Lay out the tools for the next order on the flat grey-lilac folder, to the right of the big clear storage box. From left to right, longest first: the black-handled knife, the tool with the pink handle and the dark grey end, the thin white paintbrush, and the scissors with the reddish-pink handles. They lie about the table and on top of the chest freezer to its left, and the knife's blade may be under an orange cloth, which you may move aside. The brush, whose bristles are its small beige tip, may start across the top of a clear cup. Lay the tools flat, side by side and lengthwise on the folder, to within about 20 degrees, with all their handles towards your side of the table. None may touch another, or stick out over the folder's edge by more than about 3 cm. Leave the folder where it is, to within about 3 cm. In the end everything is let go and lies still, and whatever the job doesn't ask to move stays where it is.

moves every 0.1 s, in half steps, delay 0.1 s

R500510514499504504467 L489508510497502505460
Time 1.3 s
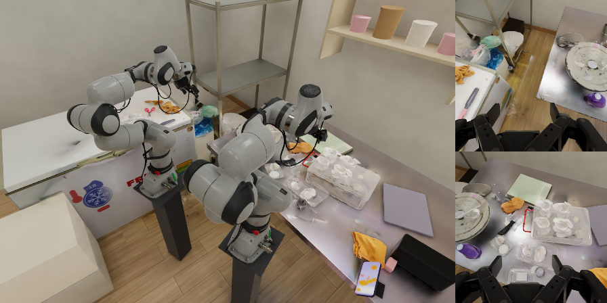C541 R591675473529588538582498443089e490630363 L445676579529588537582497443089e370630449

R500520528497506507467 L479516519495502507460
R501540559494516515467 L454532541488506516460
R501558589491522520482 L430546561482510525473
R502578623488530528500 L404558585475512534488
R504590649485534533500 L388564604468514541500
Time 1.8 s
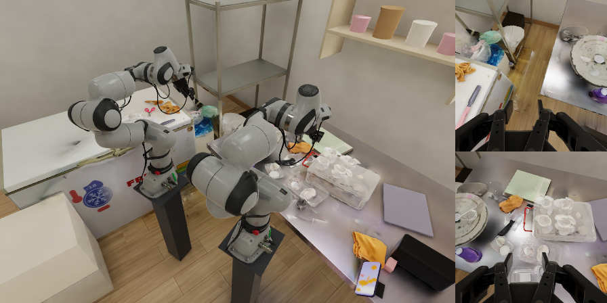C541 R591682480527590533576501435056e495623371 L438683584524592531580499440046e373624455

R509596665481538537500 L380570617464516546500
R510600672479540537500 L379574623461518548500
R512602676479540537500 L377576626459518549500
R516604674479542536500 L377576626458518547500
R518612661481542533500 L375574624458520545500
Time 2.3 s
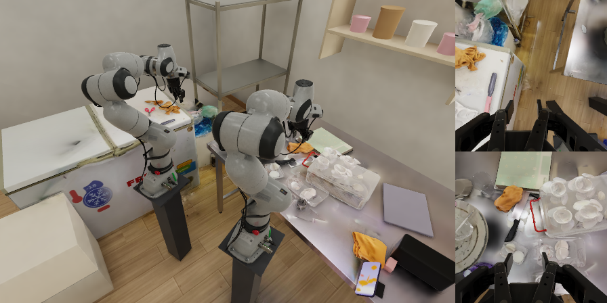C541 R590701507515598516558504419056e516606400 L416698602503600509574504433046e386609481

R519620651480540529500 L375572622456520545500
R519634629481534523500 L374576616458520543500
R520644608482530517500 L375582610458518543500
R519656584486524512500 L378596593461516538500
R516662566489518508500 L380608579465516534500
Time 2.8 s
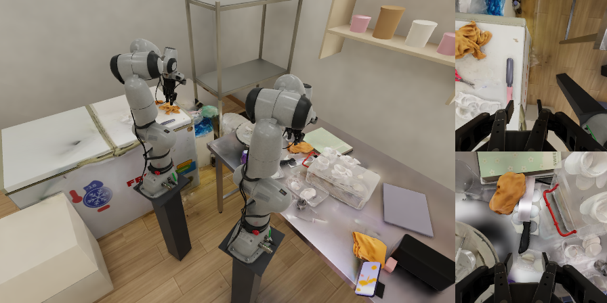C541 R591727529502600503539502408056e541607430 L395715620480597486566503425046e403606516

R513652545494512503500 L388624551472514527500
R509638531496506501500 L398632532477510520500
R505604519 L415626511486508512500
R504574516 L431614498493506507500
R506538513 L452584493496506503500
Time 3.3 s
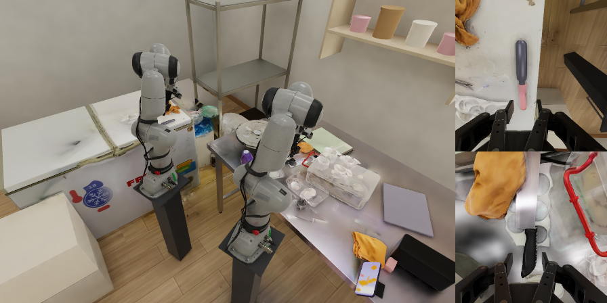C541 R592753533498600500536501407056e554615445 L377740625467591474562500422046e413614539

R508512511 L468562489
R508498511 L484532490
R509492509 L493512495
R507494507
R507494505
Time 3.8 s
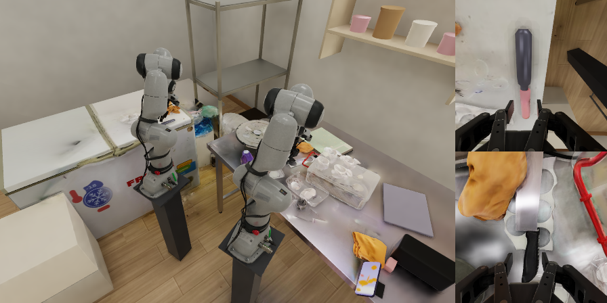C541 R592755534498600501536501407056e556617447 L373748624466590474561500421046e414618545

R507496505
R507496505 L501498496
R507496503 L501498496
R507496503 L503498495
R507496503 L503498495
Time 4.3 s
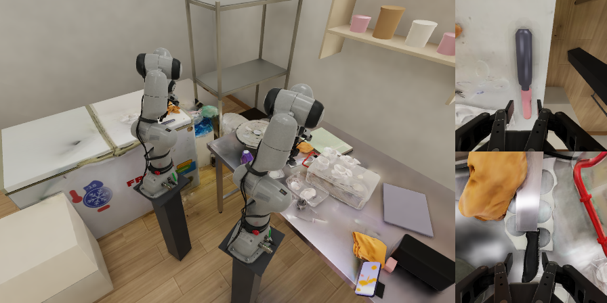C541 R592755534498600501536501407056e556617447 L372748624466590474560500420046e414618545

R505496503 L503496495
R505496503 L503496495
R505496503 L504496497
R505496503 L504496497
R505496503 L506496497
R505496503 L506496497
R505496503 L506496497
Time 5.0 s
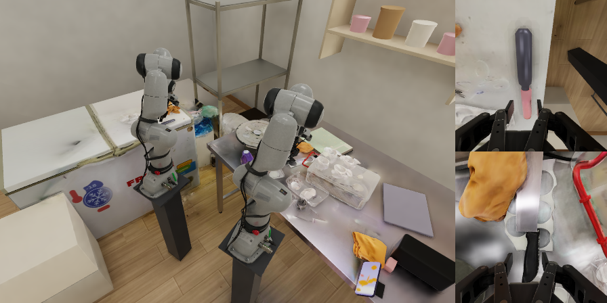C541 R592755534499600500535501406056e556617447 L372749624466590474560500420046e414618545

R502498502 L506496497
L506496497
L506496497
L504496497
L504498497
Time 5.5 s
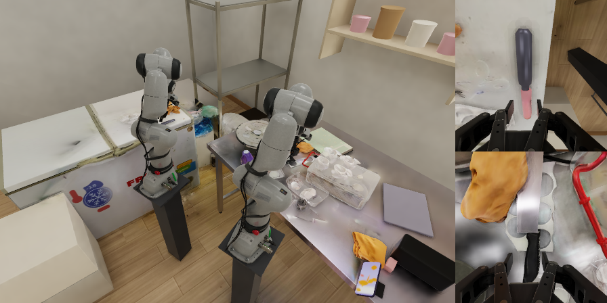C541 R593755535500600500535500406056e556617447 L372748624466591474560500420046e414618545

L504498497
L504500497
L504500497
hold
R503510495 L497510494
R509520491500496500500 L493520493
R510542488 L484538488
R508562489 L474552486
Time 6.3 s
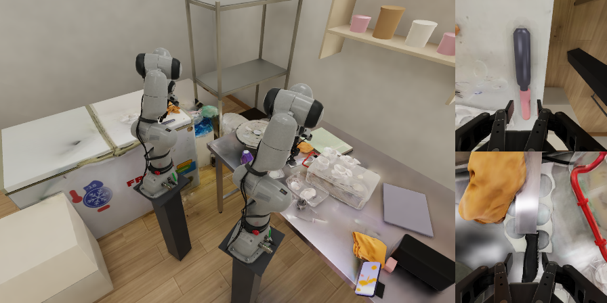C541 R594756534501600499535499406056e557618448 L372750623467591475560500420046e414618545

R505566495 L472554486
R502562498 L472554490
R498546502 L477544497
R499530504 L484538504
R501518506 L487532508
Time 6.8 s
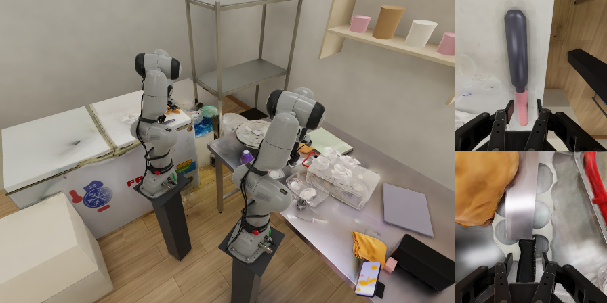C541 R594766532500600499536499407056e560621451 L369756619468591475561500420046e413618546

R501512506 L489530508
R503508508 L489526508
R501508506 L489522508
R501508506 L491520507
R501508506 L491518509
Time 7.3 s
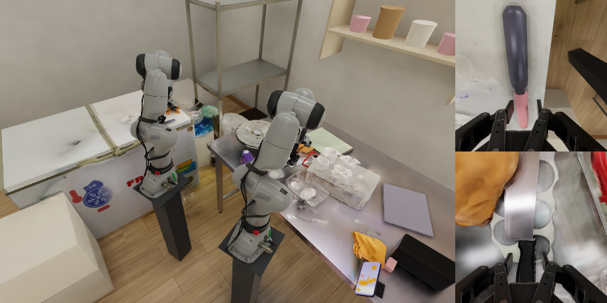C541 R594767532500600499536499407056e560622452 L368757619468591475561500420046e413619547

R501506506 L493518509
R501506506 L493514509
R501506504 L496512511
R501506504 L496512511
R503504504 L496512511
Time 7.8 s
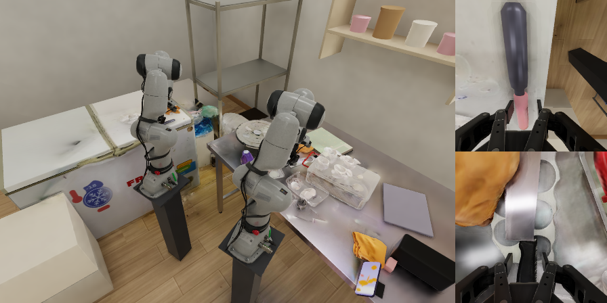C541 R594767533500600500536500407056e560622452 L368758619468591475560499420046e413619547

R500504502 L496512511
L496512511
L496512511
L494510511
L494506511
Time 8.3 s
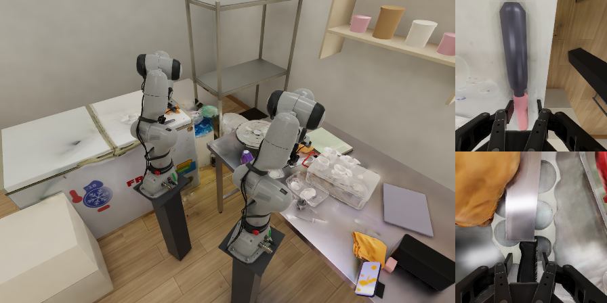C541 R594767533500600500536500407056e560622452 L368759619467591475560499420046e414620548

L496502511
L497500509
L499498506
L499496504
hold
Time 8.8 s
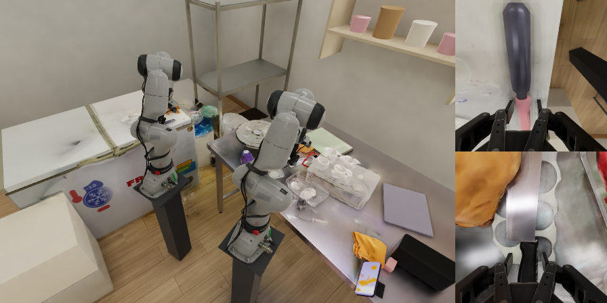C541 R594767533500600500536500407056e560622452 L368760620467591475560500420046e414621549

hold
hold
R500502500498498500488 L498498500500500500490
R500502500498498500488 L498498500500500500490
R500502498498498500476 L500498500500500500479
R499504494498500502487 L500498500500500500489
